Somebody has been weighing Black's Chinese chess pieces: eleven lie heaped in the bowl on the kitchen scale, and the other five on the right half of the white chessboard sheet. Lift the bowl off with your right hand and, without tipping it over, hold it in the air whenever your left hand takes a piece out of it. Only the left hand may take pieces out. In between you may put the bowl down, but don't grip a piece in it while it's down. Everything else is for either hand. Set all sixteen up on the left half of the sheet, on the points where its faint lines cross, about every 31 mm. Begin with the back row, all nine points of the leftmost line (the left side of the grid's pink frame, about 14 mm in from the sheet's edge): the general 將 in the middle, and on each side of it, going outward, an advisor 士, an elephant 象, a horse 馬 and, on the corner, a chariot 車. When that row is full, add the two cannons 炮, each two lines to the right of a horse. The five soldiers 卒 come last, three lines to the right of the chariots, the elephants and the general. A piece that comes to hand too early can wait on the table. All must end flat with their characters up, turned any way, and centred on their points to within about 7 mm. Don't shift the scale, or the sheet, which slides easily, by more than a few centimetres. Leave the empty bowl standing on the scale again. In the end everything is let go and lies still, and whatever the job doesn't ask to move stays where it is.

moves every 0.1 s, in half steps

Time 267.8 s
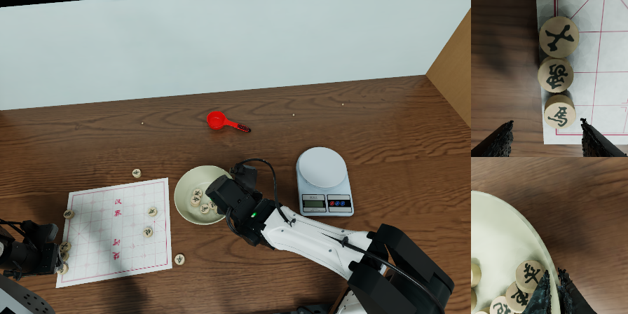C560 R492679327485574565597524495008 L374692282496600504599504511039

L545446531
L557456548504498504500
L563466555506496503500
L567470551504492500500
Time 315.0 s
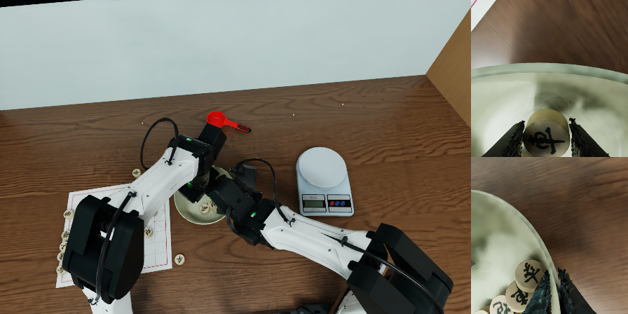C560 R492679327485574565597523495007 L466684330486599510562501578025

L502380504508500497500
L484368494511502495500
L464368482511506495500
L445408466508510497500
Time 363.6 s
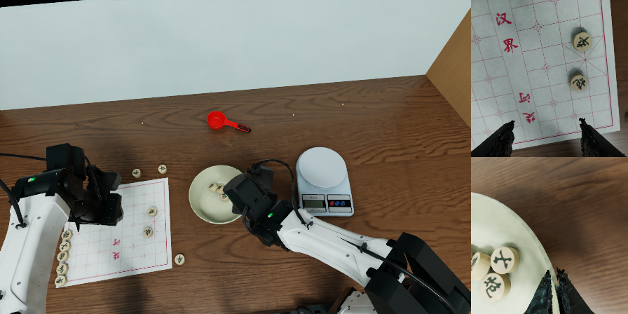C560 R502681327489575565597523490006 L418667307502599517600499494037

R457494504504490504495
R459494504504490504495
R460494502504490504495
R460494502504492504495
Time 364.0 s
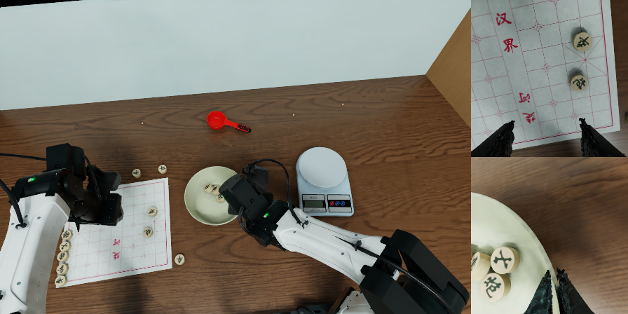C560 R499681327487575565597523493006 L418667307502599517600499494037

R466494503502494504495
R472494503502494504495
R476494504504496504495
R478496502504496504495
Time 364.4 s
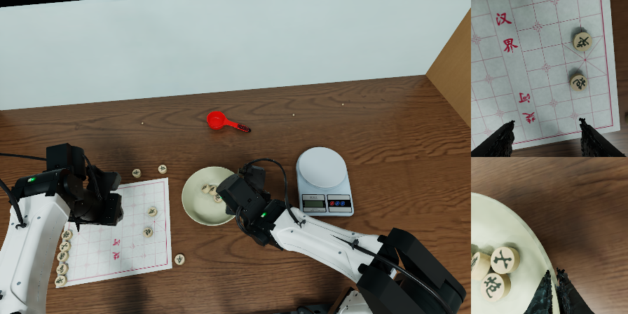C560 R498681327486575564597523494006 L418667307502599517600499494037

R480496502
R480496502
R486498501
R490496503
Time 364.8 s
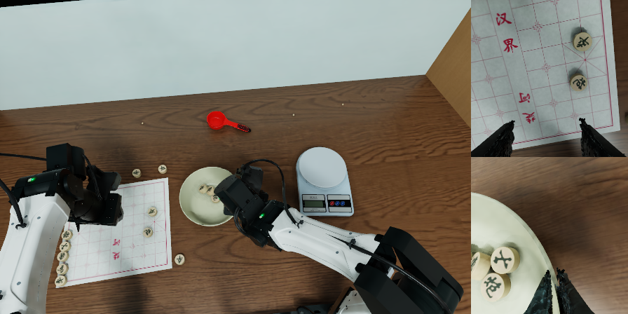C560 R496681327485575565597524496006 L418667307502599517600499494037

R494496503
R496496502
hold
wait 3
L523498506498504500500
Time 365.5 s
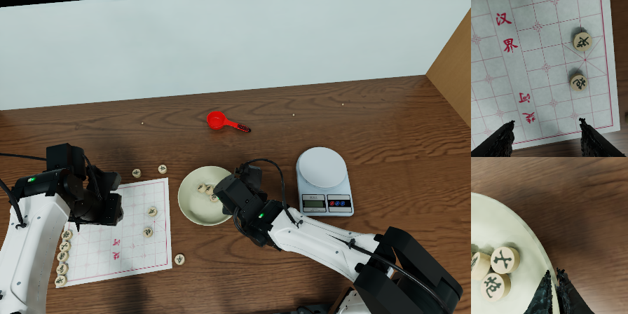C560 R495680327484574565597525496006 L418667307502599517600499493037

L547496515498508498500
L568492525500510496500
L575494530498508496500
L572498527497506494500
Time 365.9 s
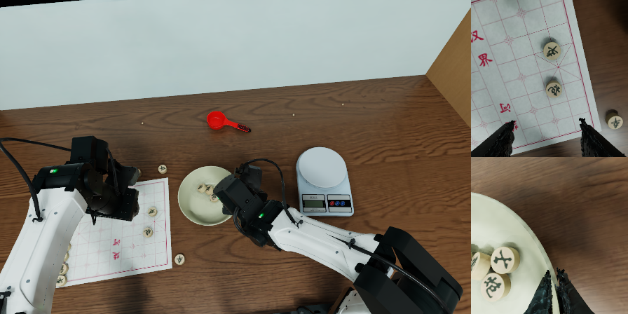C560 R495680327484574565597525496006 L429665310504598517599498484037

L574498528497506494500
L576496528497506494500
L583494531497508494500
L556498522497504494500
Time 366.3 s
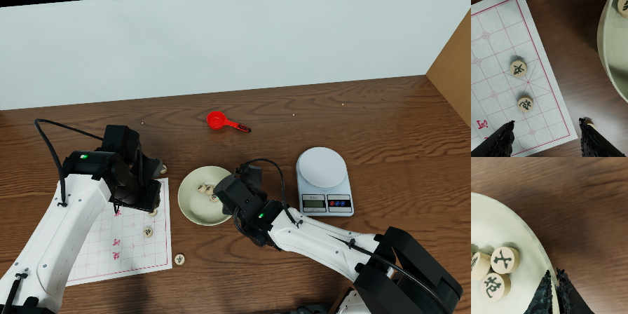C560 R495680327484574565597525496006 L441664314507598516597497477037

L556500522497504494500
L566500523497506494500
L586498529497510492500
L560500518495506493500
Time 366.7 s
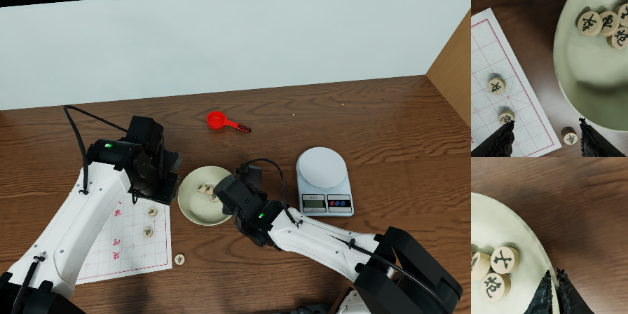C560 R495680327484574565597525496006 L451663318509598515596495471037

L560500520495504491500
L568498523495506491500
L588498527497510492500
L564502519495508491500
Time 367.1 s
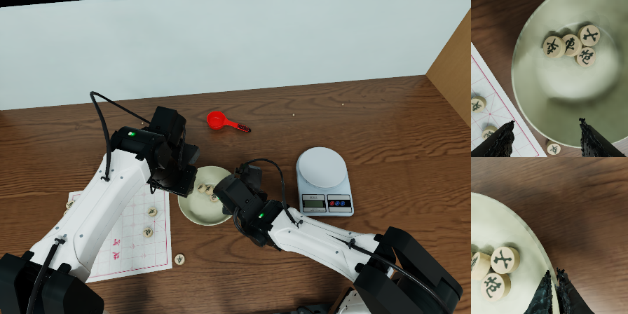C560 R495680327484574565597525496006 L463662323513598514593493465037

L557510514495506493500
L553512515495504493500
L555516514495506493500
L551516511495506493500
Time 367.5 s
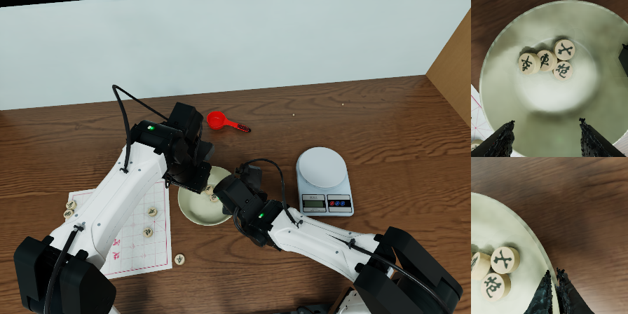C560 R495680327484574565597525496006 L470662325515598512592491461037

L533512507494502495500
L522518504496500496500
L514524501
L514530499
